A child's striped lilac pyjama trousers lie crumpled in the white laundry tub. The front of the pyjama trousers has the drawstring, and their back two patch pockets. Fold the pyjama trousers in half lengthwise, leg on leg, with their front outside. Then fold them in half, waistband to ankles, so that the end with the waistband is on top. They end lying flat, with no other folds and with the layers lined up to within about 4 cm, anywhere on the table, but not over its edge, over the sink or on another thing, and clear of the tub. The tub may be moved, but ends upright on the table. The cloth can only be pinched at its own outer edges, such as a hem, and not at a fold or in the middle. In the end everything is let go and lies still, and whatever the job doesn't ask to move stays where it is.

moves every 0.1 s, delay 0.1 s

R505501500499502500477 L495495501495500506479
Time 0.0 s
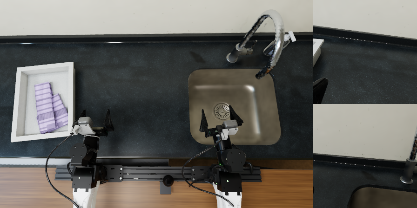C576 R550679291490501599599498510099 L435688288506513599599491495100

R510501501498505500477 L490490501490500511479
R513500501497506500465 L487481502487500516469
R515498501497507500476 L488468503490502519478
R517495500497508500470 L488467504490504520472
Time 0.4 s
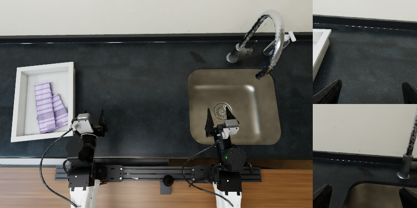C576 R554682292495507600600498505053 L430688288501532595600502498058

R516490499499507500480 L486470504489504520482
R517486499500508500490 L485471506489505519492
R517486499500508500500 L485471507488507518500
R517487499499508501500 L484473508487508518500
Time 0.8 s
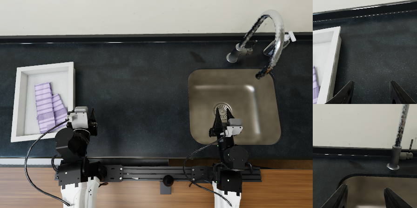C576 R559684291503512599600498497034 L425683288496549587598519494041

R518487498499509501500 L483473509487509517500
R518487497499509500500 L482475510487510516500
R519486497499509500500 L480477511487511515500
R520486497499510500500 L479480511487513513500
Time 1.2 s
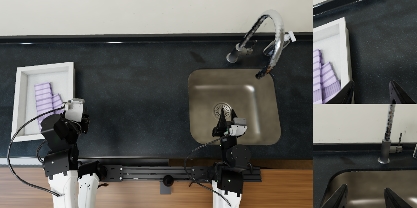C576 R564684291510516598599499490034 L419680289493565576594529484041

R520486496499510500500 L478483512487514512500
R520487495499510500500 L476486513487516511500
R521487495499510501500 L475489513486517509500
R521487494499511501500 L473493512487518507500
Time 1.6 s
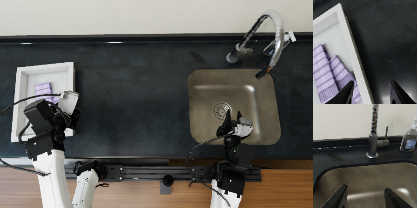C576 R570685289520521596598499480034 L411679291495580559589531466041

R521487494499511501500 L471496513488519506500
R521487493499511501500 L468503512488520503500
R522487492498511501500 L466507512488520501500
R521487491498511501500 L466512510490520499500
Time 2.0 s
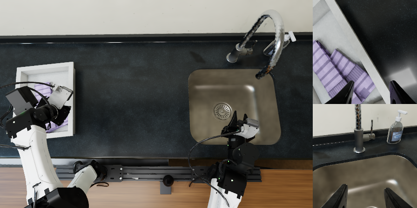C576 R577686287531528591595500467034 L399683293502592539581521445041

R520486491499511500500 L467515509492520497500
R515485494500508500500 L474510508496517497500
R515486493500508500500 L475512507498517496500
R515487492500509500500 L474514506499516494500
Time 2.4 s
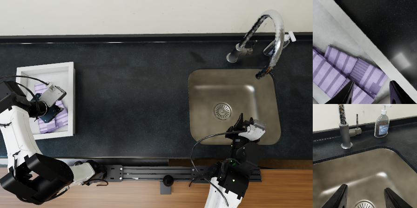C576 R582686284539533586591500459034 L389690295512596526572509431041

R515487492500508500500 L473518505499515493500
R511486495501506499500 L482511505501511496500
R509486496501505499500 L485507505503510496500
R507486497501504499500 L486504506504508496500
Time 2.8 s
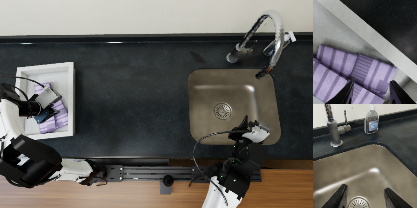C576 R586687282544535583588500453034 L383697294521596519564501423041

R509486496501505499500 L484508505503507496500
R508486496501505499500 L487509504502506496500
R507486497501504499500 L488505504502505496500
R507486497501504499500 L489502505503504497500
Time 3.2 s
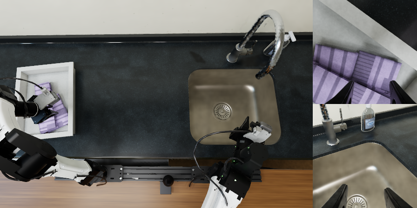C576 R587687281546537581587500450034 L379701294526595515560497420041

R507486497502504499500 L489502505503503497500
R506486498502503499500 L490502505503503497500
R506486498502503499500 L490503505503503497500
R505486498502503499500 L491503505503502497500
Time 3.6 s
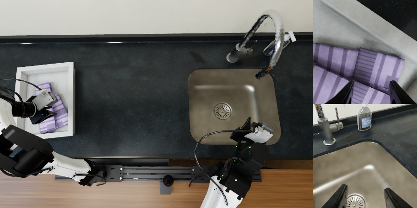C576 R589687280548538579585500448034 L377703293529595514557495418041

R503486499 L493500505503501498500
R503486500 L494498506503501498500
R503486500502501498500 L495496506503500499500
R503486500 L495497506503500499500
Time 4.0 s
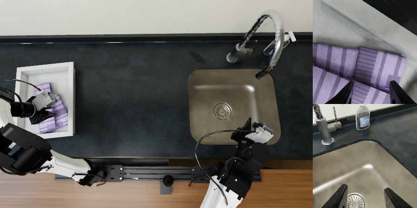C576 R589687280549539578585501447034 L376704293530594513555494417041

R502486500502501498500 L496497505503499499500
R501489500 L496497505503499499500
R501494500 L497498504
R501498500 L498499503
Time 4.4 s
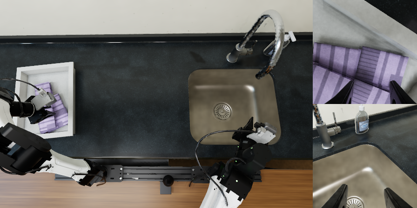C576 R589683280550536579584500446034 L375703294530594515556495417041

L499499502
hold
hold
hold
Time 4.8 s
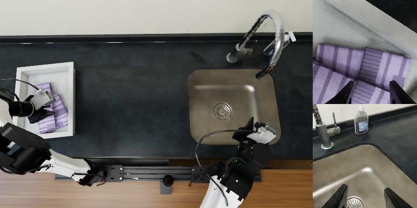C576 R590684280550537578584500446034 L375703295531594516556496417041

hold
L500513503501499499500
L499522505
L501529505502498498500
L506529501500498497500
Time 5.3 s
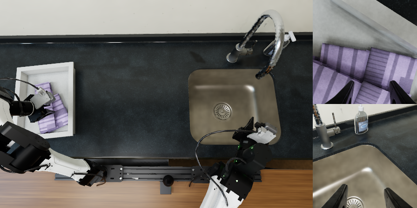C576 R590683280550536578584500446034 L373707297530594519556499417041

L507520498499498497500
L508516498499498497500
L507516500499498497500
L508517499499498497500
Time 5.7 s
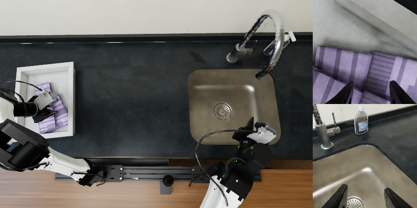C576 R590684280550536578584500446034 L373712298531593520556499417041

L508517499499498497500
L509514498498498497500
L509513499498498498500
L510514499498499498500
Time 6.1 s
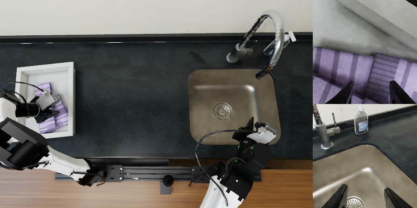C576 R590684280550536578584500446034 L374715298531593521557500418041

L511515500498499498500
L510513499498499498500
L509510498498499498500
L509507498498499498500
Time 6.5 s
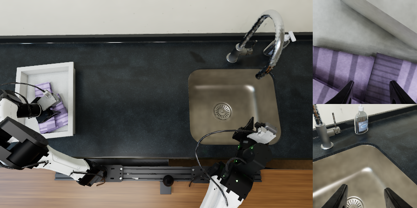C576 R590684280550536578584500446034 L374717298531593521558500418041

L509507499498499498500
L509507499498499498500
L509507498
L508505499
L505503500
